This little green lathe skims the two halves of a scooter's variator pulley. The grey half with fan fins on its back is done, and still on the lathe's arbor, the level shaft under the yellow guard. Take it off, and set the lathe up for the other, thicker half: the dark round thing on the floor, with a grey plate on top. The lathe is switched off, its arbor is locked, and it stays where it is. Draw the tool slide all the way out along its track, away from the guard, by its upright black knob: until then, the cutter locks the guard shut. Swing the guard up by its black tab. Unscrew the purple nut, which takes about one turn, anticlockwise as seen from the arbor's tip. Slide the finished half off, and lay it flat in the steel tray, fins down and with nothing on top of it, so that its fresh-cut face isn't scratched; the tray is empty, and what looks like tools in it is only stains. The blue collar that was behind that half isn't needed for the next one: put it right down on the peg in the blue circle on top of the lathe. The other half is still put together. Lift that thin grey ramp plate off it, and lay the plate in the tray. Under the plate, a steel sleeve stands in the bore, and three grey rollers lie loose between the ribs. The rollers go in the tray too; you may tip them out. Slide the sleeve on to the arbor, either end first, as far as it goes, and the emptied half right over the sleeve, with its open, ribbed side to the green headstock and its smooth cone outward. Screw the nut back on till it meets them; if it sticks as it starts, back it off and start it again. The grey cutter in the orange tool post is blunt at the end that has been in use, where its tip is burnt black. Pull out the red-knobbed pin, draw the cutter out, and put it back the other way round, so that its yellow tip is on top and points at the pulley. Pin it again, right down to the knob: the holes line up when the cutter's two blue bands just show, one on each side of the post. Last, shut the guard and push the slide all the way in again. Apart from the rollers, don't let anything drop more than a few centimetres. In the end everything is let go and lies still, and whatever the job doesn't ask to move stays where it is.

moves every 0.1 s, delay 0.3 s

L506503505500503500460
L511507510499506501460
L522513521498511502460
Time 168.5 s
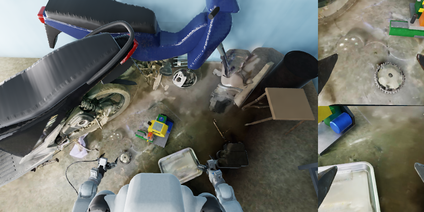C564 R582829314479558578596499527102e605738177 L420829317523558578596498473102e406747176

L531519529498515502474
L537522536498519502486
L539525538497520503495
L540525541498521504500
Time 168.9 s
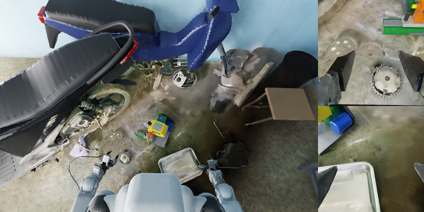C564 R582829314479558578596499527102e605738177 L427833322531560574593499462055e401751184

L541526540498521503500
L539527540497520503500
L538527540497520503500
L538526542497520504500
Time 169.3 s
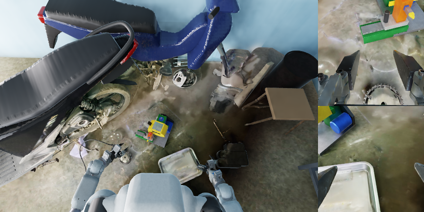C564 R582829314479558578596499527102e605738177 L444842337549564560577501436046e392762209

L539525542497520504500
L534523536498516502500
L527523529499512502500
L520525517498506502500
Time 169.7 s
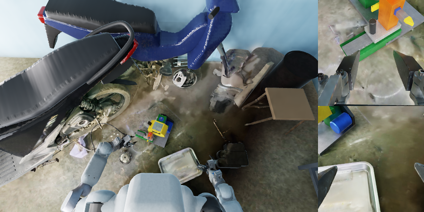C564 R582829314479558578596499527102e605738177 L462853353561569540554501416046e395771239

L519521512499502501500
L514519507
L512516506
L505509504500500500460
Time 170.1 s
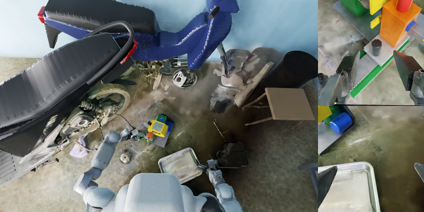C564 R582829314479558578596499527102e605738177 L473861363565570530541501409046e404775259

L501503501500500500460
L499501501500500500472
L500500500500500500491
L499500500500500500491
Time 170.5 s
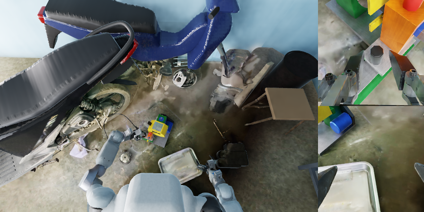C564 R582829314479558578596499527102e605738177 L478866365565570529541500409025e409777263

L499501500500500500491
L500501500
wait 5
L492500503
L484500506
L472500511
L463500514
L464500513
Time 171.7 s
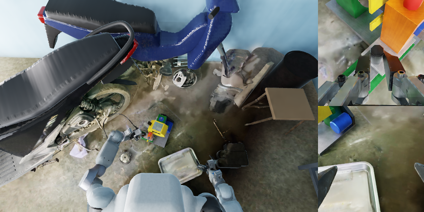C564 R582829314479558578596499527102e605738177 L477866365565570529540500408016e409776263

L469500512
L477500509
L481500507
L489500504
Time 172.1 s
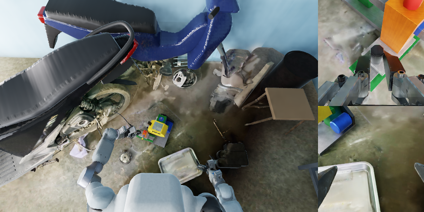C564 R582829314479558578596499527102e605738177 L466866369565570528540500408016e407774267

L493500503
L496500502
L496500501
L497500501
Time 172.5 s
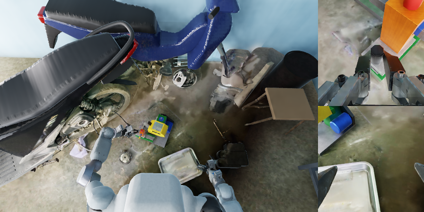C564 R582829314479558578596499527102e605738177 L461866371565570528540500408016e406773269

L497500501
L497500501
L497500501
L497500501
L497500501
L498500501
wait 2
